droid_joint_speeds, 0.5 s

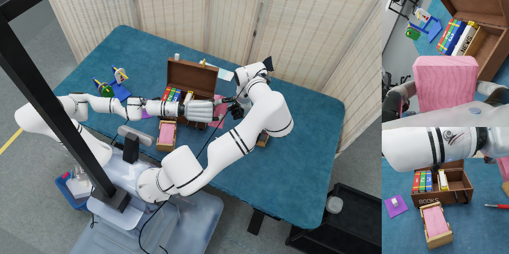R joints 67 -51 38 -83 106 58 -87, 421 -180 243, -4 85 -53, 53 -43 -73, 75, tips -5 79 139, -13 143 153, -15 87 76, -34 78 72, -51 80 66. L joints -43 -120 -55 -87 -3 -11 197, 373 -165 239, 53 -39 -75, -9 -91 41, 46, tips 3 87 130, 20 128 151, 21 87 84, 37 78 73, 54 80 67. Camera -237 -341 1155, 48 22 -85, 42 -91 1

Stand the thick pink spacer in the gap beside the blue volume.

[0.00, 0.00, 0.00, 0.00, 0.00, 0.00, 0.00, 0.73, 0.000, 0.000, 0.000, 0.000, 0.000, 0.000, 0.000, 0.000, 0.000, 0.000, 0.000, 0.000, 0.000, 0.000, 0.000, -0.01, -0.01, 0.00, 0.03, 0.00, 0.00, 0.00, 1.00, -0.003, 0.011, -0.015, 0.001, -0.019, -0.004, 0.000, 0.000, 0.000, 0.000, 0.000, 0.000, 0.000, 0.000, 0.000]
